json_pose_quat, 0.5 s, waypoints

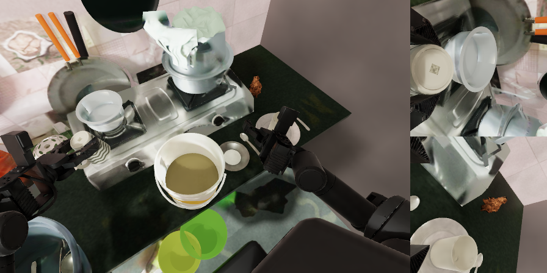R 429 -397 157, 66 -49 -57, -71 -66 -26, 108. L 653 162 261, 64 -63 -44, -63 -76 17, 70. Camera 163 46 819, 45 -30 -84, -56 -83 0
{"right": {"position": [0.429, -0.397, 0.157], "rotation": [0.073, 0.785, -0.407, 0.460], "gripper": 0.108}, "left": {"position": [0.653, 0.162, 0.261], "rotation": [0.244, 0.812, -0.246, 0.469], "gripper": 0.070}}

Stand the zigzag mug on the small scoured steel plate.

{"right": {"position": [0.475, -0.256, 0.264], "rotation": [-0.210, 0.782, -0.343, 0.476]}, "left": {"position": [0.638, 0.109, 0.304], "rotation": [0.453, 0.763, -0.063, 0.457], "gripper": 0.029}}
